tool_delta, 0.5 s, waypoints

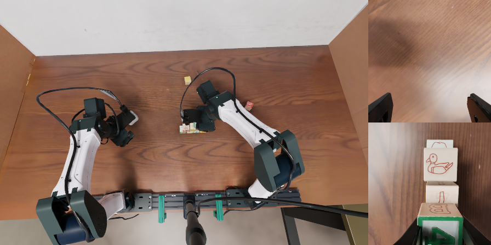R 55 782 262, -33 95 -2, -4 1 100, 29. L -240 751 224, 23 94 25, 74 0 -68, 65. Camera 864, -1 94 33, 100 1 0

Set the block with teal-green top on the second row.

R500503501499499501489 L500500500500500500501
